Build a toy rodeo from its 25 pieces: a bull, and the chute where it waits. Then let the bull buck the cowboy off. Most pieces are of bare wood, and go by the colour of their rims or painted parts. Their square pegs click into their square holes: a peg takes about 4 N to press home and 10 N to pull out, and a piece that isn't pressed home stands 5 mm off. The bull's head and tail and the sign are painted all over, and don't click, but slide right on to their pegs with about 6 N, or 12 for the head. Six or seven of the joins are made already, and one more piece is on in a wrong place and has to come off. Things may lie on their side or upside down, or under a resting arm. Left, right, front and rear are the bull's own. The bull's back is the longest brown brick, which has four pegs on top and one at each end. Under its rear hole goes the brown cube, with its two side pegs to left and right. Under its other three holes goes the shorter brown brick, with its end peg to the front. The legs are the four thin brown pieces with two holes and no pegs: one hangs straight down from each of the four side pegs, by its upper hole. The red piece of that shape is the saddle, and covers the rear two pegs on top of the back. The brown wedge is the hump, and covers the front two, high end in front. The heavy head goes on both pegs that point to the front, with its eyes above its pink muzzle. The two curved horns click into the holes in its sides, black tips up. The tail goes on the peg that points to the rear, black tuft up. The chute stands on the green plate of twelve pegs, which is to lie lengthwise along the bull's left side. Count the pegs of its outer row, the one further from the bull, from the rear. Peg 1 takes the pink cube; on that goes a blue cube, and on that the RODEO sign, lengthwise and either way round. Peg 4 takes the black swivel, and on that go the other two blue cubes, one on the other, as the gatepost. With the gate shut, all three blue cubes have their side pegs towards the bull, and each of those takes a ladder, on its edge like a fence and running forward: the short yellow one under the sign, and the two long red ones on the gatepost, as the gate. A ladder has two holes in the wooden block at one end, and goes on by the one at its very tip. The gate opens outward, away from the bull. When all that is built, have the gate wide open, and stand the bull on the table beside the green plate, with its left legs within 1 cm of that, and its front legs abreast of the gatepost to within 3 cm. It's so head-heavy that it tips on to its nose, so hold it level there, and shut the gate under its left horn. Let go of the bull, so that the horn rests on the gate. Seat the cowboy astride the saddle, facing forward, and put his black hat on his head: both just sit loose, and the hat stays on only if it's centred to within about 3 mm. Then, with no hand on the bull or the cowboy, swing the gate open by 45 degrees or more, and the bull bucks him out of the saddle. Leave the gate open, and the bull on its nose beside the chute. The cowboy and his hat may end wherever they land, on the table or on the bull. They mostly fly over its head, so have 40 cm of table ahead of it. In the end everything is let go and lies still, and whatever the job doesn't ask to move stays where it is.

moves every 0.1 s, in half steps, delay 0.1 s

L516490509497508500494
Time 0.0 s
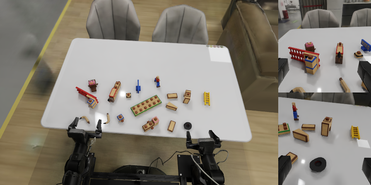C560 R574712313498534594600495504096 L436702327507513599599508492096

L531480519494518500494
L555486529490528502488
L571486534487534502490
L555478529496526502495
L560476528499526502489
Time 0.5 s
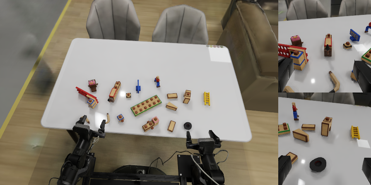C560 R574712313498534594600495504096 L445706330522526594596508475081

L572476530497528500490
L570476529497528500494
L577478527500528500488
L583484524498530499488
L584486522498530499493
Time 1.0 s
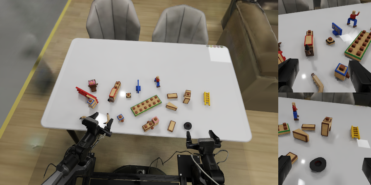C560 R574712313498534594600495504096 L456708333536534587591509459064

L588490517500530497487
L592496513500530497488
L593498509500530497493
L594500504500530497493
L593504499498530496493
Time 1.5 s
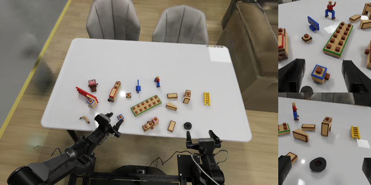C560 R574712313498534594600495504096 L473715334552543574579507439045

L595508494498530496500
L569494499502520494500
L568494495502520491500
L573502489501522493500
L578506486498524493500
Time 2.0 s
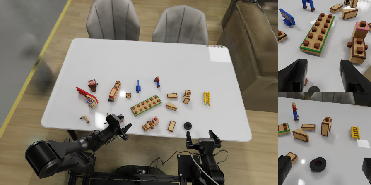C560 R574712313498534594600495504096 L484722331561549562570505428042

L578506483498524493500
L572504483499522492500
L563498485502518491500
L554494489503514490500
L549490492503512490500
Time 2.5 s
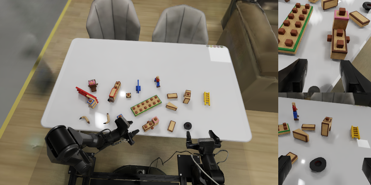C560 R574712313498534594600495504096 L494730326568554550558502419042

L544486495503510490500
L542482497503508490500
L534476500505506491500
L534476506506504490500
L533476510506504490500
